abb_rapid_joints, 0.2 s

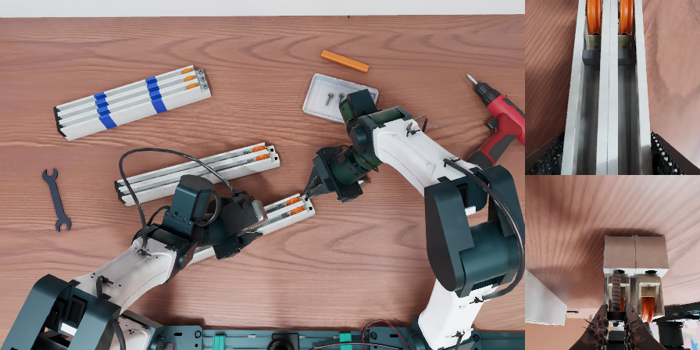R joints 18 112 71 -51 -40 84, 289 -54 61, -21 60 -77, -93 -37 -4, 11. L joints -24 81 22 5 32 35, 229 65 41, 26 -66 -70, -93 -37 0, 42. Camera 21 10 900, 34 4 -94, 1 -100 -4
T_ROB_R: MoveAbsJ [17.8,111.5,70.9,-51.4,-39.6,83.6], vmax, fine, tool0;
T_ROB_R: g_MoveTo 10.9;
T_ROB_L: MoveAbsJ [-23.5,81.1,22.2,4.6,31.7,35.2], vmax, fine, tool0;
T_ROB_L: g_MoveTo 42.0;

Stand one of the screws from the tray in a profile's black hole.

T_ROB_R: MoveAbsJ [18.2,111.6,70.2,-50.6,-38.8,84.2], vmax, fine, tool0;
T_ROB_R: g_MoveTo 0.0;
T_ROB_L: g_MoveTo 0.0;
